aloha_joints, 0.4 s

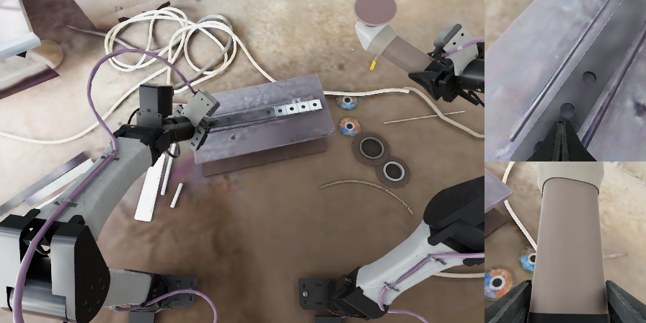R joints -32 124 122 -58 -47 -74, 498 -395 241, 68 44 -59, 69 -65 32, 50. L joints -7 98 62 -17 26 29, 414 104 126, 49 -50 -72, -70 -71 1, 0. Camera 108 -10 732, 32 4 -95, 2 -100 -3
[-0.125, 1.707, 1.089, -0.304, 0.446, 0.499, 0.00, -0.563, 2.173, 2.135, -1.009, -0.818, -1.300, 0.56]

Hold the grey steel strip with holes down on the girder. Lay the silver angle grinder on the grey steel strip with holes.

[-0.124, 1.739, 1.074, -0.351, 0.411, 0.485, 0.00, -0.432, 2.088, 1.920, -0.819, -0.877, -1.152, 0.09]
